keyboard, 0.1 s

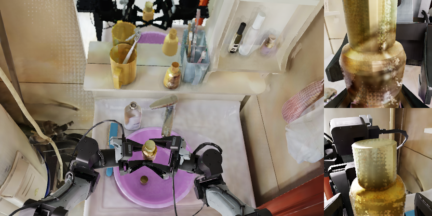R 35 822 321, -98 -6 20, 20 2 98, 74. L 26 844 322, 99 1 14, 13 3 -99, 44. Camera 1058, 7 86 50, 100 -9 0

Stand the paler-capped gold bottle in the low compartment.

R> f1 x1 L> x11
